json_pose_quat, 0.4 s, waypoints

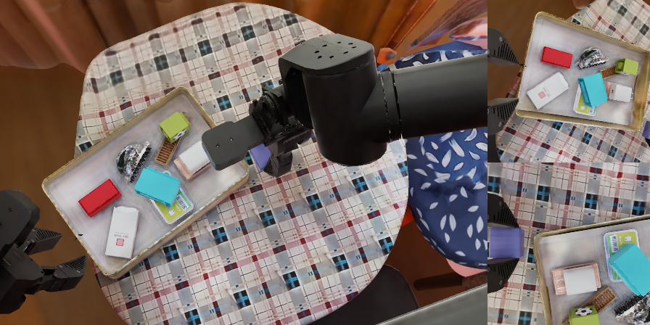R 377 -65 68, -2 12 -99, 99 15 0, 38. L 320 269 136, 17 -30 -94, -87 -50 0, 44. Camera 155 52 970, 24 -8 -97, -34 -94 0
{"right": {"position": [0.377, -0.065, 0.068], "rotation": [0.044, -0.651, -0.757, -0.039], "gripper": 0.038}, "left": {"position": [0.320, 0.269, 0.136], "rotation": [0.088, 0.852, -0.493, 0.151], "gripper": 0.044}}

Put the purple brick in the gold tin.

{"right": {"position": [0.375, -0.053, 0.106], "rotation": [0.040, -0.778, -0.625, -0.050], "gripper": 0.000}, "left": {"position": [0.319, 0.269, 0.136]}}
